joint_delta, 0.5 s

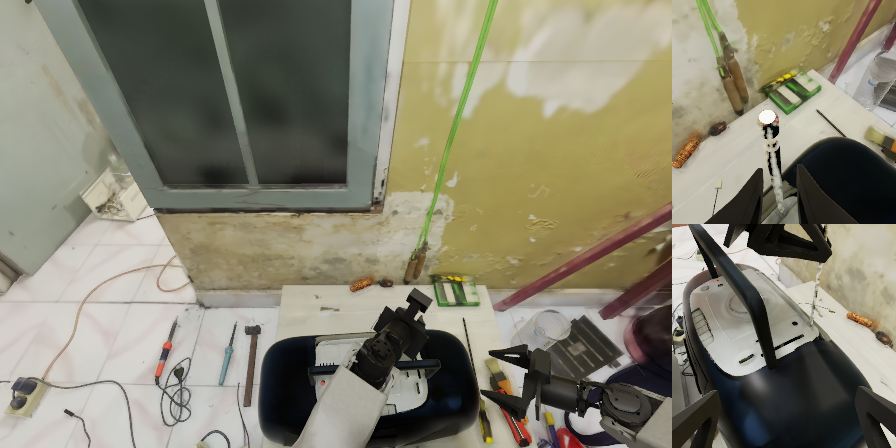R joints 17 -66 30 102 -37 15 29, 373 -254 312, 41 82 -40, 89 -45 -2, 83. L joints -6 6 -32 -100 -5 33 9, 492 -112 323, 66 -54 -52, -64 -76 -3, 21. Torso joints -585. Base. Camera 156 61 1035, 65 1 -76, 0 -100 -1

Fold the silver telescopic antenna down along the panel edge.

R375569511422493500681477 L473518500446500511500504
